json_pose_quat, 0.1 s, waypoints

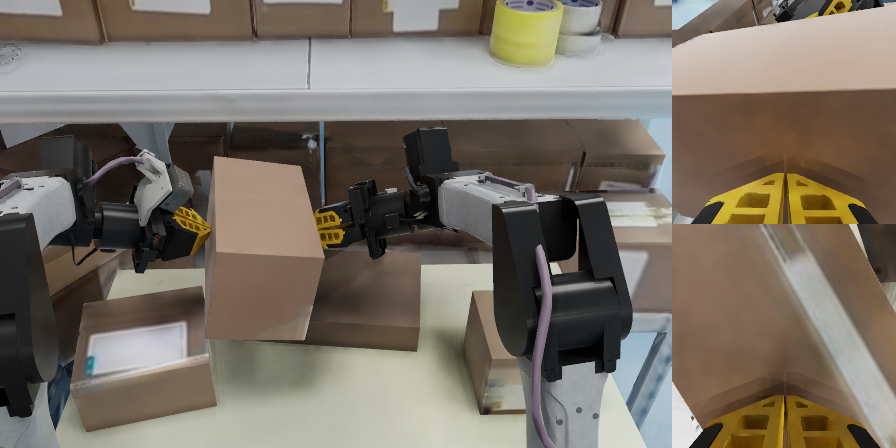R 445 17 219, 13 94 -32, -50 -22 -84, 0. L 412 170 236, 42 -83 -38, -91 -38 -17, 0. Camera -248 -24 740, 80 2 -60, 2 -100 0
{"right": {"position": [0.445, 0.017, 0.219], "rotation": [0.574, -0.774, 0.248, 0.099], "gripper": 0.000}, "left": {"position": [0.412, 0.170, 0.236], "rotation": [0.247, 0.661, -0.500, 0.501], "gripper": 0.000}}

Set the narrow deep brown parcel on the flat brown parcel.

{"right": {"position": [0.452, -0.024, 0.238], "rotation": [0.612, -0.757, 0.215, 0.076]}, "left": {"position": [0.458, 0.097, 0.239], "rotation": [0.299, 0.583, -0.552, 0.516]}}
